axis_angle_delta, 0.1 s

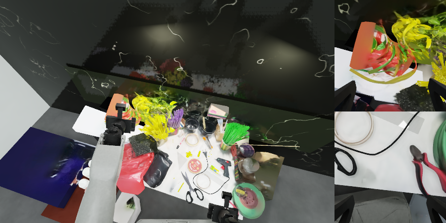R 230 -206 90, 42 -8 -90, -19 -98 0, 90. L 601 285 344, 79 6 -61, -3 -99 -15, 89. Base. Camera 160 60 1056, 57 0 -82, 1 -100 0

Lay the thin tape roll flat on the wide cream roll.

right position: 0.0 0.0 0.0; gripper: 8.9
base: 1.0 -0.2 0.7
